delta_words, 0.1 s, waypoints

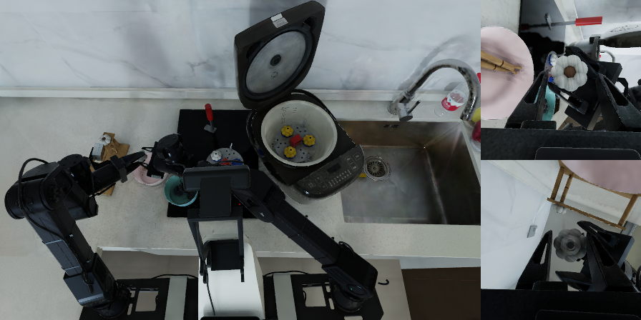R -312 775 339, -84 40 38, -25 34 -91, 38. L -318 768 330, 74 26 62, 30 -95 5, 53. Camera 1116, -1 92 39, 100 1 0

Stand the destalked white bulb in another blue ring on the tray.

R left 1 up 1 tipaway 0 close 38 L left 2 down 1 away 1 tipaway 0 open 2
